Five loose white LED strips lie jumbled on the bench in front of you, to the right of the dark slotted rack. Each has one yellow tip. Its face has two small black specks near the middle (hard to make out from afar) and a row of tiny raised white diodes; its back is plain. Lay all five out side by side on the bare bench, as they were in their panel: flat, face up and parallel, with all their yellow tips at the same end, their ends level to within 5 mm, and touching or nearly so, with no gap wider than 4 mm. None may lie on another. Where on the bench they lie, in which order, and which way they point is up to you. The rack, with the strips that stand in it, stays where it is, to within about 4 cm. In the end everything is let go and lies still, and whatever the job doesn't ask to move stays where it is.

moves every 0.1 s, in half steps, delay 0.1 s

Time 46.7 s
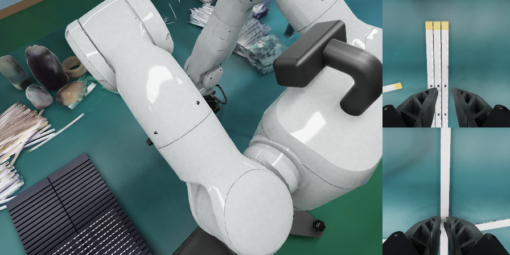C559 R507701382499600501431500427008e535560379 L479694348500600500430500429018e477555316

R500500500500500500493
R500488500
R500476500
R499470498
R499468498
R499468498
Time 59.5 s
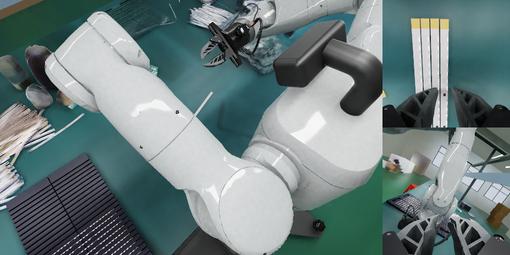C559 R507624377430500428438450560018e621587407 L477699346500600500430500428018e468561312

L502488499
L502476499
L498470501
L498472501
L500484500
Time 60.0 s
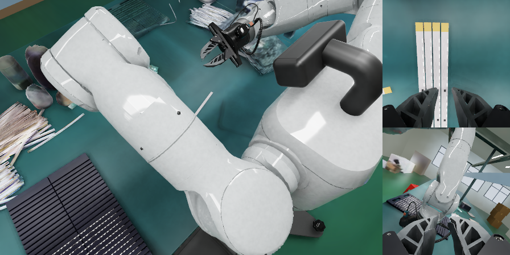C559 R507624377430500428438450560018e621587407 L477695346500600500430500428018e469559310

L500494500
hold
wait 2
R496504498499500498500e498500501
R486518493499500490500e484492506
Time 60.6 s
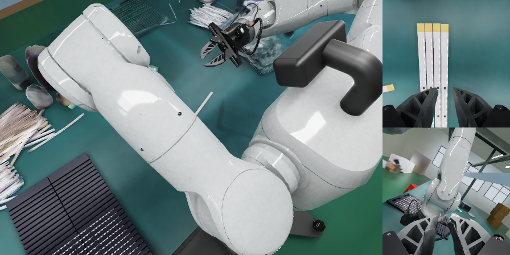C559 R507624377430500428437450560018e619586407 L477694346500600500430500428018e469558310

R471536488501500477500e465482515
R462556481503498468500e445474519
R455574473507498459500e426466522
R455596470510498451500e409460521
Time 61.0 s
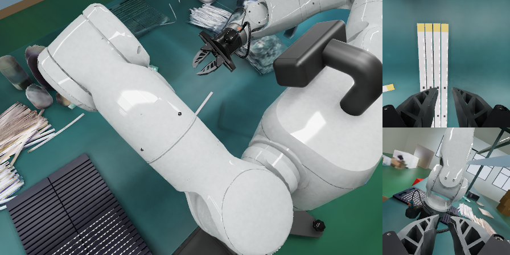C559 R499635374432517428428464559018e609582410 L477694346500600500430500428018e469558310

R462612469516498446500e396456515
R472626474526498442500e386454507
R488632481534498441500e380454497
R502632493539498442500e376456484
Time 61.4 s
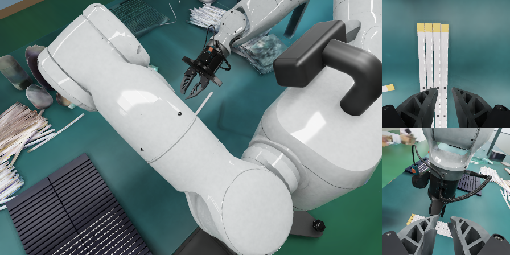C559 R494661369447555435418487556018e588574411 L477694346500600500430500428018e469558310

R518628508545498442500e376458471
R527616524550498448500e379462460
R534600539553498454500e388468452
R536580551554496458500e399474445
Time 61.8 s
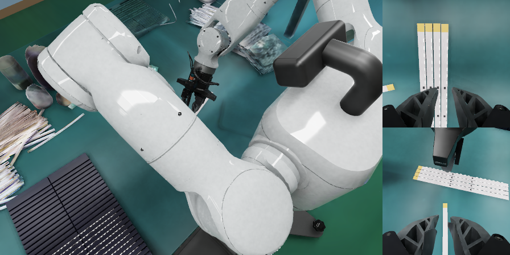C559 R499685374475589460416501554018e565566405 L477694346500600500430500428018e469558310

R533558556552496465500e410480443
R528540556546496473500e426484446
R522526550540494478500e442490452
R516514539531496486500e457494463
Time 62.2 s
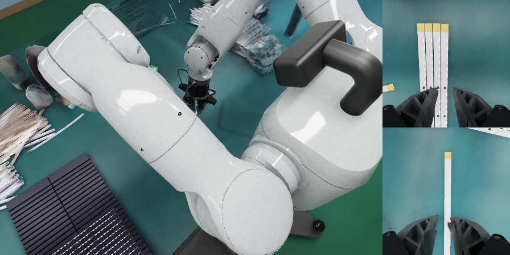C559 R505694385497600492415501553018e549563395 L477694346500600500430500428018e469558310

R507506523517498493500e476496476
R505502509507498496500e491498489
hold
hold
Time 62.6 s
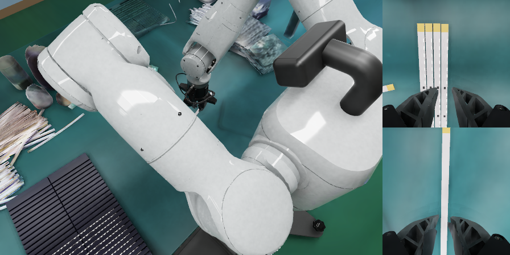C559 R506695388500600500414500552018e545562392 L477694346500600500430500428018e469558310

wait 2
R500510500
R500520500
R502524499
R503524500
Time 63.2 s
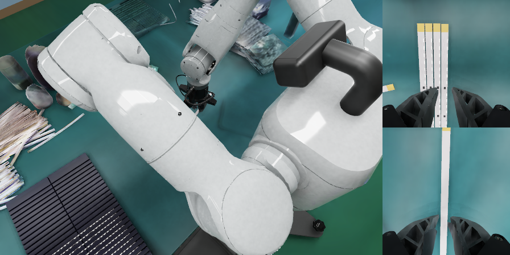C559 R506698388500600500414500552018e544564392 L477694346500600500430500428018e469558310

R501516502
R500510500
R500506500
R500506500
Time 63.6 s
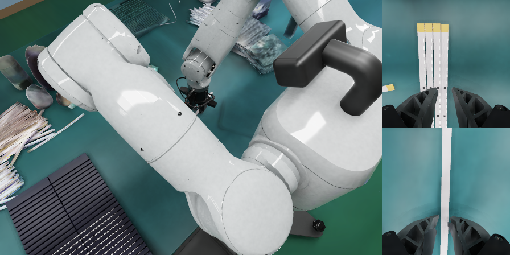C559 R506700388500600500414500552018e543566392 L477694346500600500430500428018e469558310

R500504500
R498504501
R498504501
R498504501500500500495
R500502500500500500495
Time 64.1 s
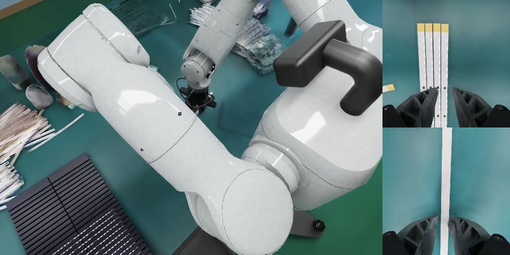C559 R506701388500600500414500552016e543566392 L477694346500600500430500428018e469558310

R500502500500500500495
R502502499500500500495
R503502497499500498495
R503502497499500498495
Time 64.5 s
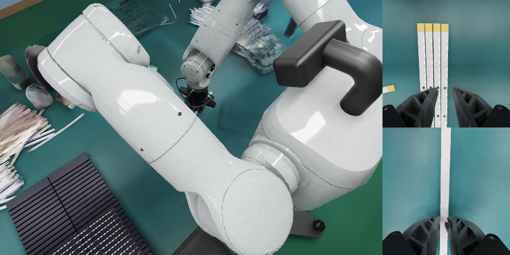C559 R506701389500600500414500552009e543566392 L477694346500600500430500428018e469558310

R503502497499500498495
R503502497500500500495
R503502497500500500495
R503502497500500500508
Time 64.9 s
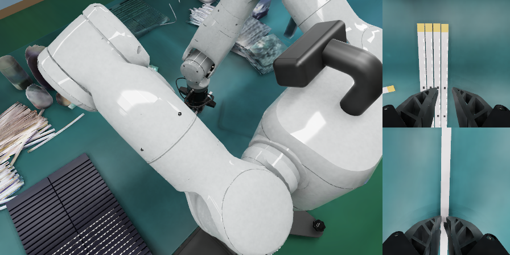C559 R506701389500600500414500552008e543566392 L477694346500600500430500428018e469558310

R503490497
R503478497
R498468501
R497466503
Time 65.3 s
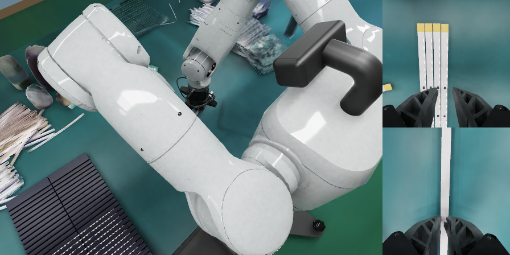C559 R507698388501600500414500551008e544564392 L477694346500600500430500428018e469558310

R496466501
R496478501
R496490501
hold
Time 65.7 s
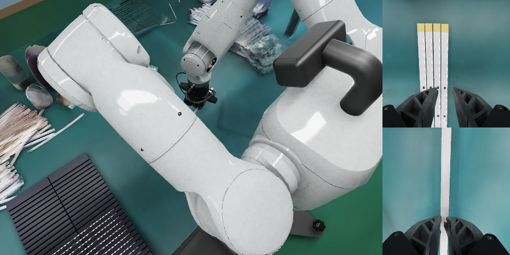C559 R507694388500600500414500551008e545561391 L477694346500600500430500428018e469558310

hold
R498496501
R498496501
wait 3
R496500501498500501500e503502503
R484498506498496507500e508502509
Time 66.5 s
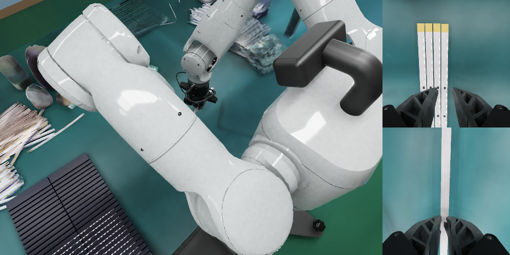C559 R506693388500600500414500552008e546561392 L477694346500600500430500428018e469558310

R468496512499490517500e516502515
R454492517497488527500e525502523
R447486515495484534500e535504528
R439476516495480539500e545504533
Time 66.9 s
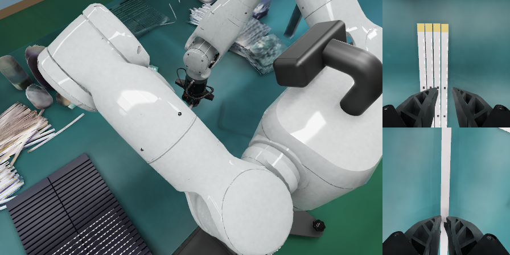C559 R497692391482598498411485543008e551561396 L477694346500600500430500428018e469558310

R435466514493478543500e551506537
R433454511491478548500e560510538
R437442505490478552500e566512538
R447430494489476555500e573514537
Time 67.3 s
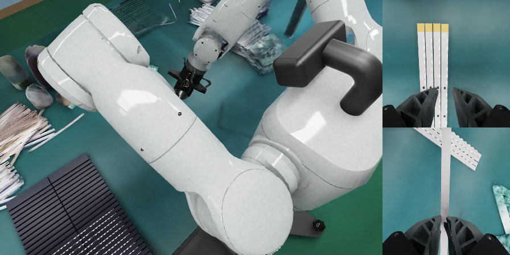C559 R483682393451586487415456529008e563563403 L477694346500600500430500428018e469558310

R460420488487474554500e577518533
R474410483487474554500e580520531
R490404482485476553500e582524526
R507402475483474550500e584526522
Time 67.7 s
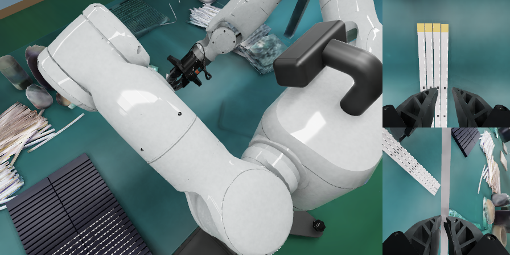C559 R477664389426559467434427518008e578567409 L477694346500600500430500428018e469558310

R523402475483474547500e584528517
R538408474483476544500e581530511
R551416474482478540500e579530505
R560426474482478534500e575530501
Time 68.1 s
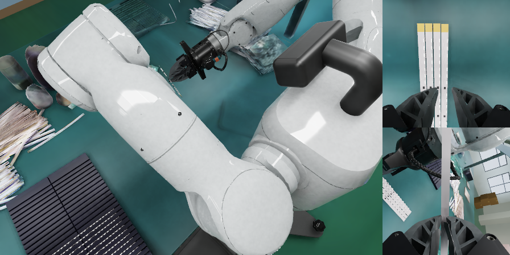C559 R484644383421528446457411517008e594572411 L477694346500600500430500428018e469558310

R564434476484480530500e570530497
R565444480487482525500e563528493
R562454483487484519500e554524492
R552462486489486515500e546522492
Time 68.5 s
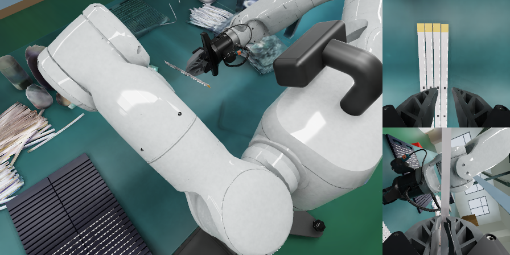C559 R497633378426508433471407521008e607578411 L477694346500600500430500428018e469558310

R543472489491490511500e536520492
R533480492492492509500e526514493
R520490496495496504500e513508497
R506498500e504504499
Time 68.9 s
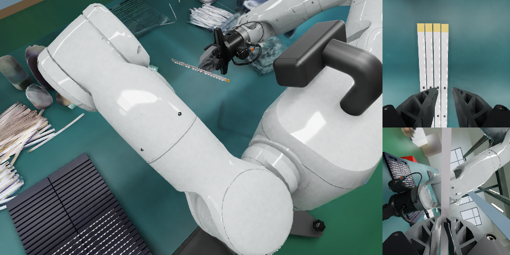C559 R504628376430500429476406524008e613581409 L477694346500600500430500428018e469558310

R503500500
hold
hold
hold
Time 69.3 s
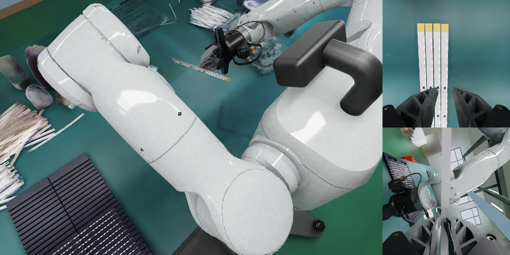C559 R504628376430500429475406524008e613581409 L477694346500600500430500428018e468558309

L508500503502500496500e496502495
L532498512507498483500e484506485
L561490524516496467500e470510465
L584476535526494453500e458516449
L601456545532492443500e450522434
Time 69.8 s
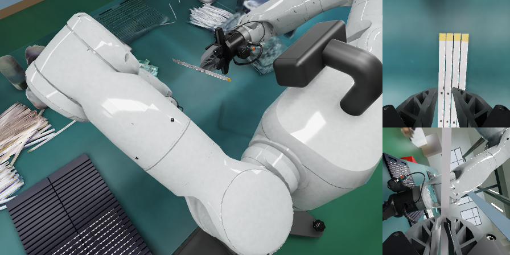C559 R504628376430500429475406524008e613581409 L488691350521597511435523428018e463560302

L604428552538488434500e447530422
L597398559543484430500e449536409
L578372559547482429500e454540402
L556352552548482431500e462544400
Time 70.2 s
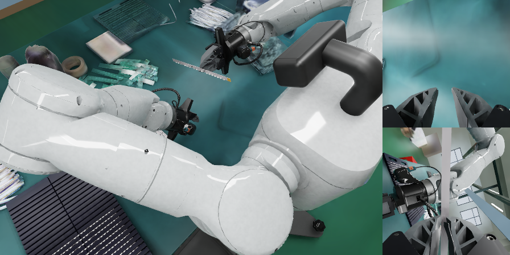C559 R504628376430500429475406524009e613581409 L508671363560568542465570437018e454566285

L529342539547480435500e474544401
L505340527546480441500e483542405
L486354512543482449500e490538416
L476378503535484458500e497534430
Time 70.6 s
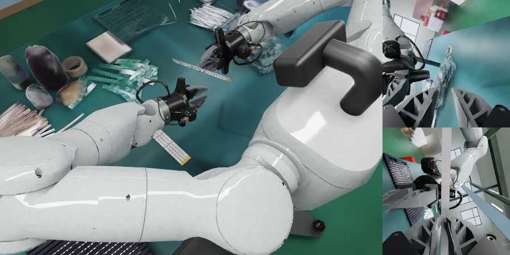C559 R504628376430500429475406524009e613581409 L510638369572519566509593464018e449574267

L476408497526488469500e499526448
L483446496514494482500e502516469
L495480497505498493500e501506489
L500496500
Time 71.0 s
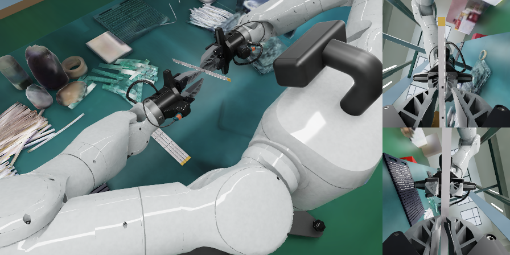C559 R504628376430500429475406524009e613581409 L507626368570501571524594476018e449578259

hold
hold
hold
L505500506
L511500509
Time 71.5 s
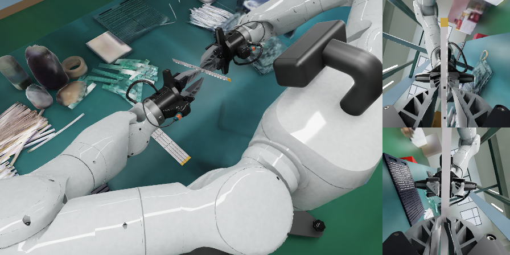C559 R504628376430500429475406524009e613581409 L507626369570500572524594476018e449578259

L512498511
L512496511
L512496511
Re489488502 L508498506
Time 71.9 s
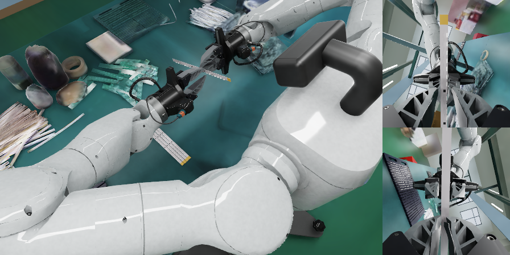C559 R504628376430500429475406524009e613581409 L509626371570500572524594476018e449578262

Re486486502 L507500505
L505498506
L503498503502500499482
L501498502502500499482
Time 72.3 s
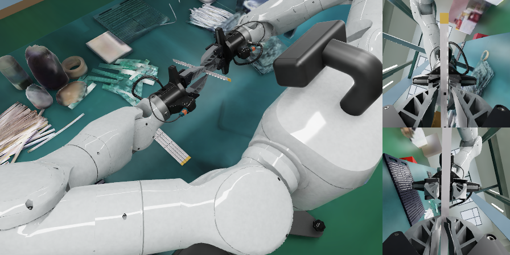C559 R505628376430500429475406524009e612579409 L510625371570500572525594476008e449578263

L500500500500502500493
L500500500500502500493
L500500500501500502493
R500500500500500500514
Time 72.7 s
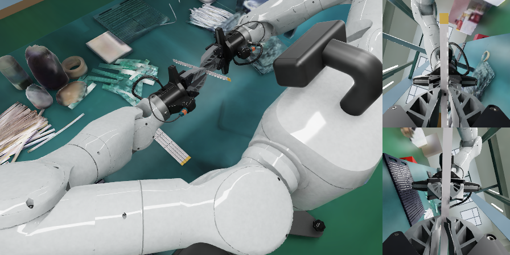C559 R505628376430500429475406524009e612579409 L510625372570500571524594476008e449578263

R500498500500500500510 L500498500
R505490506500500500505 L495488494
R512482511 L488480489
R515476514e512482492 L484476488
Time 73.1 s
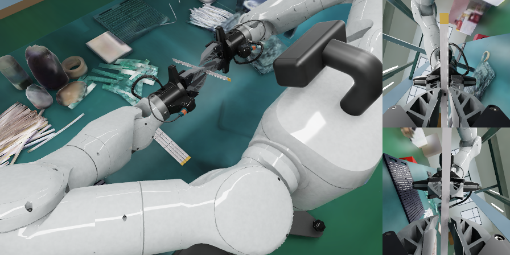C559 R506626377430501429475406524019e613578409 L509623370570500571524594477008e449577262

R508484509e499480496 L491486492
R503494503 L497494497
hold
hold
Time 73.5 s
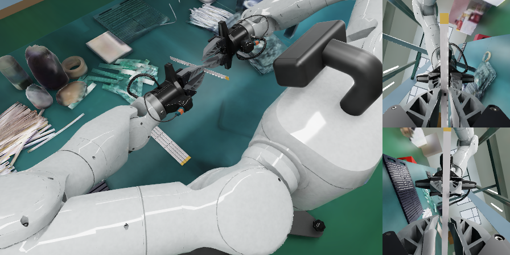C559 R506624378430500429476406524019e614576408 L508621369570499571524594477008e449576260

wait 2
L503516500495502504493e499496508
L514556504485506516493e500488530
L521612503470512532493e501476558
L520658493459516547493e505464584
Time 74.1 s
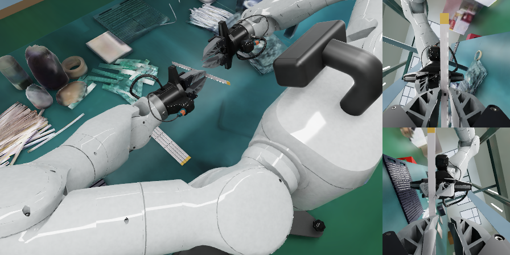C559 R507624378430500429475406524019e614576408 L511633370572516567512593465008e450573266

L503688476449520561493e513458603
L477702456445522570493e525456616
L441696440444522579493e538456621
L408674426444522581493e550460621
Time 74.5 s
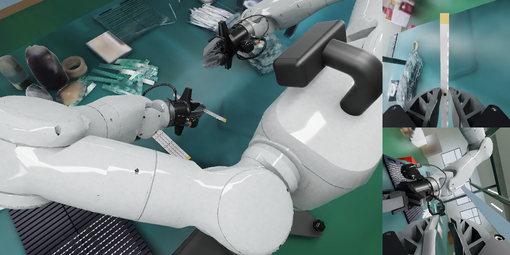C559 R507624378430500429475406524019e614576408 L507674361558571539463566434008e455566287

L380636427451520580493e559466613
L368596438458518577493e563474599
L374558448465514566493e560482580
L399528467476510551493e549488558
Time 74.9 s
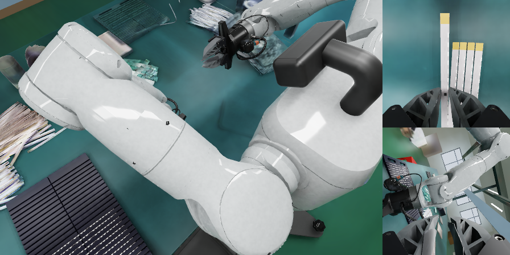C559 R507624378430500429475406524019e614576408 L482696347514599506432514428008e465560306

L434510483485506532493e530494535
L475502496495502512493e513498515
L493500504
hold
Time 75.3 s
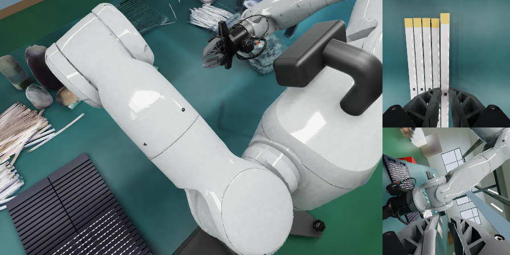C559 R507624378430500429475406524019e614576408 L474697344500600500430500429008e470559312

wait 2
L500502503
L500504500
L500508500
L500508500
L500508500
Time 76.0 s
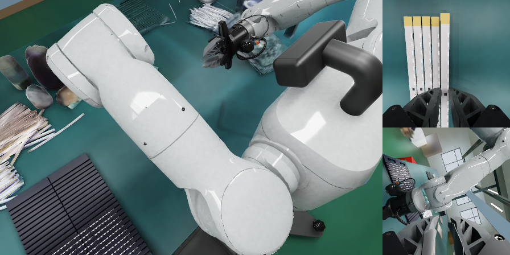C559 R507624378430500429475406524019e614576408 L474698345500600500430500429008e470560312

L500506500
L500506500
L500508500
L500506500
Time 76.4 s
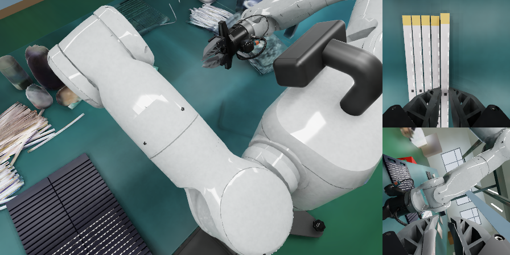C559 R507624378430500429475406524019e614576408 L474699345500600500430500429008e470560313

hold
hold
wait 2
L500500500500500500514
L500500500500500500511
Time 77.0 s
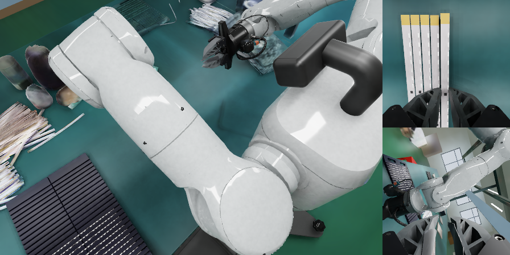C559 R507624378430500429475406524019e614576408 L474699345500600500430500429010e470561313

L500500500500500500508
hold
hold
hold
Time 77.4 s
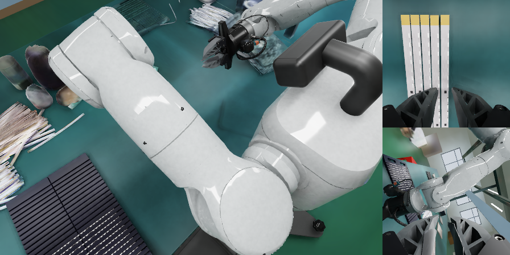C559 R507624378430500429475406524019e614576408 L474699345500600500430500429018e470560313

L500488500
L500476500
L500468500
L502468499
L502468499
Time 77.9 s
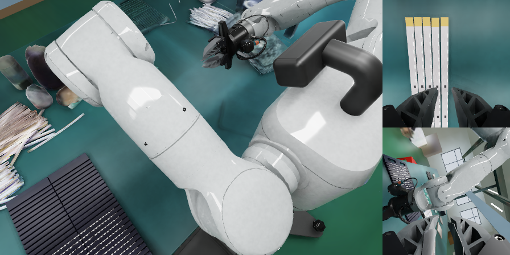C559 R507624378430500429475406524019e614576408 L474694345500600500430500429018e471557311

L503468500
L503472500
L502484499
L502494499
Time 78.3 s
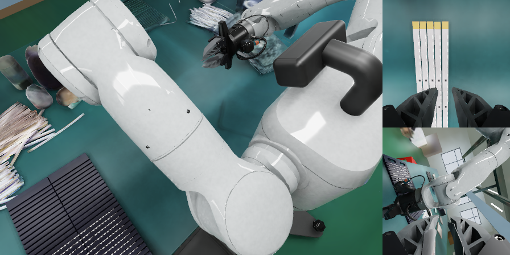C559 R507624378430500429475406524019e614576408 L474690345500600500430500429018e472553309

hold
hold
hold
hold
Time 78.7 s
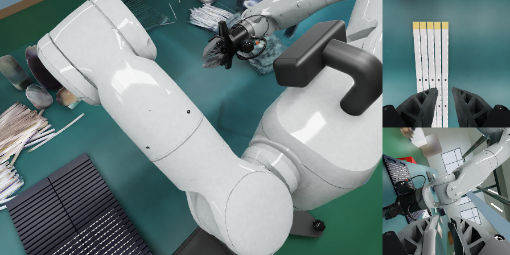C559 R507624378430500429475406524019e614576408 L474690345500600500430500429018e472553309

hold
hold
hold
hold
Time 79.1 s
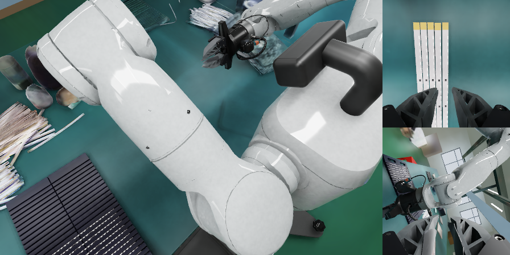C559 R507624378430500429475406524019e614576408 L474689345500600500430500429018e472553309

hold
hold
hold
hold
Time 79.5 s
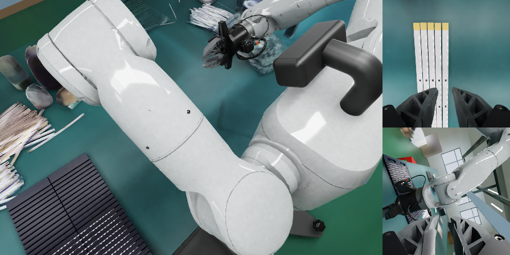C559 R507624378430500429475406524019e614576408 L474689345500600500430500429018e472553309

done
